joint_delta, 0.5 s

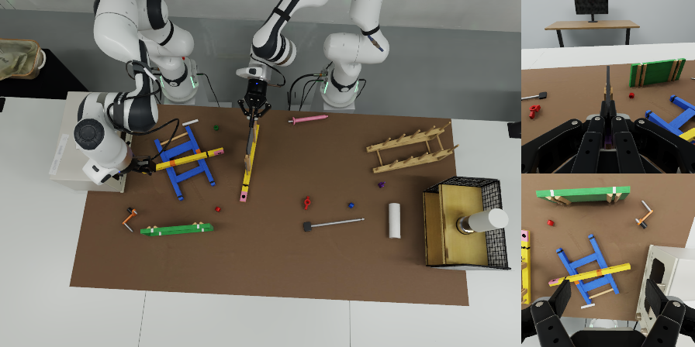R joints -4 7 6 -82 -2 88 -2, 585 -369 367, 1 -1 -100, 8 -100 1, 87. L joints -7 -36 -58 -150 77 150 -125, 343 -14 233, 95 -12 -28, -13 -99 -1, 6. Camera 875 42 1449, -27 -1 -96, -4 100 0

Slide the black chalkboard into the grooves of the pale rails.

R500500500500500500500501 L497488504503500501505495
